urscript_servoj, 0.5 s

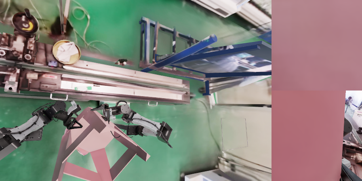R joints 60 90 46 39 -40 -15, 126 33 243, -18 98 -7, 96 19 20, 48. L joints -48 79 19 29 59 -38, 77 96 124, -35 -90 -26, -48 -7 88, 98. Camera 122 209 1100, 18 -46 -87, 1 -88 47
servoj([1.0433, 1.5772, 0.7952, 0.6849, -0.7019, -0.2606]) # right
rq_move(130) # right
servoj([-0.8424, 1.3734, 0.3271, 0.5036, 1.0359, -0.6645]) # left
rq_move(0) # left

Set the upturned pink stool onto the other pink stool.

servoj([1.0433, 1.5773, 0.7952, 0.6853, -0.6917, -0.2655]) # right
rq_move(246) # right
servoj([-0.9184, 1.4528, 0.3350, 0.6138, 0.9519, -0.7532]) # left
